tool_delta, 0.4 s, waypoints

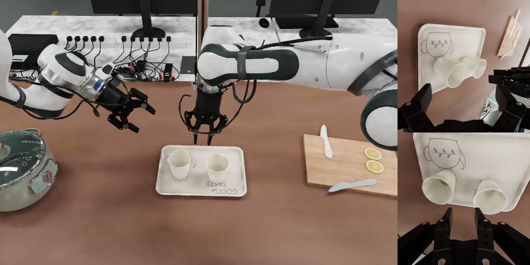R 12 708 674, -14 94 -31, 99 15 2, 39. L -170 681 729, 75 65 -11, 66 -74 14, 88. Camera 874, 0 71 71, 100 0 0

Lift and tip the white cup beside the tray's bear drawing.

R507477548500497503501 L494525469451502512501
